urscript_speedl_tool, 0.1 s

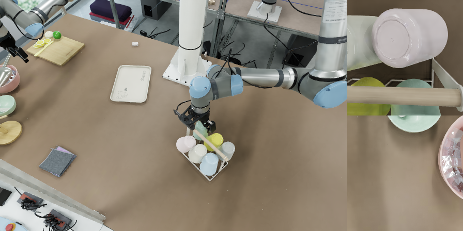R -847 814 914, -3 100 7, -88 -6 47, 88. L 135 884 520, 14 99 3, -67 7 74, 88. Camera 1028, 0 83 55, 100 0 0

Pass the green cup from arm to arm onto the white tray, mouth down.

speedl(in_tool([0.000, 0.000, 0.000, 0.00, 0.00, 0.00]), a=5) # right
rq_move(0) # right
speedl(in_tool([-0.005, 0.000, 0.011, 0.00, 0.00, 0.00]), a=5) # left
rq_move(115) # left
